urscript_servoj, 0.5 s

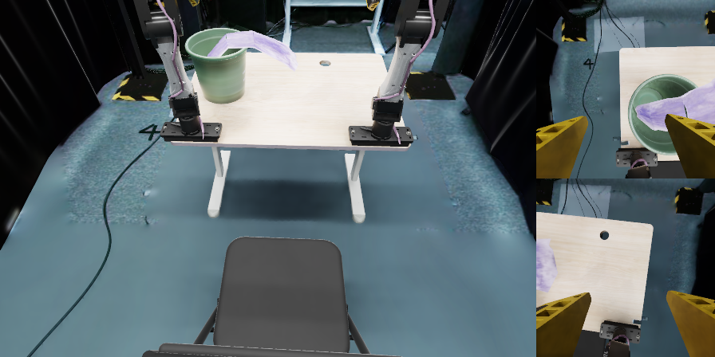R joints -5 80 98 -84 -7 -12, 287 -315 945, 42 8 -90, 16 -99 -2, 94. L joints 13 78 99 -83 7 11, 282 357 954, 47 -1 -88, 1 -100 2, 94. Camera -835 -10 1383, 66 5 -75, 6 -100 -2
servoj([-0.0894, 1.3978, 1.7164, -1.4623, -0.1208, -0.2142]) # right
rq_move(0) # right
servoj([0.2298, 1.3681, 1.7222, -1.4437, 0.1147, 0.1911]) # left
rq_move(0) # left

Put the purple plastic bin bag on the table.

servoj([0.1108, 1.4842, 1.8172, -1.4747, -0.2101, -0.2871]) # right
rq_move(14) # right
